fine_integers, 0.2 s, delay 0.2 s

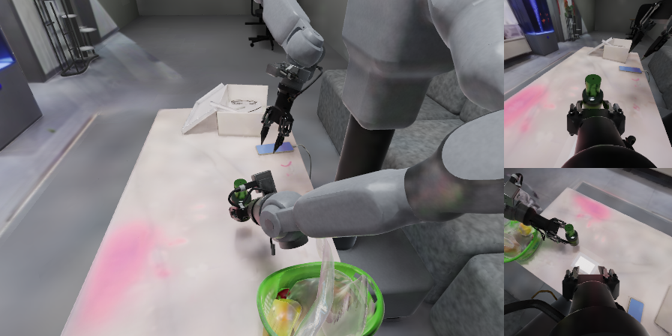R 289 -27 234, 32 19 -93, 53 -85 1, 58. L 381 119 126, 27 -74 -62, -93 -36 2, 58. Camera 396 708 713, -6 -79 -61, -100 7 0
28939,-2704,23450,-28711,-8328,-5571,5829,38089,11949,12584,20182,-13751,9637,5821

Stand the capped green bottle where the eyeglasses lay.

28933,-2720,23463,-28707,-8325,-5573,5846,41185,16767,10060,19194,-14881,9334,1744
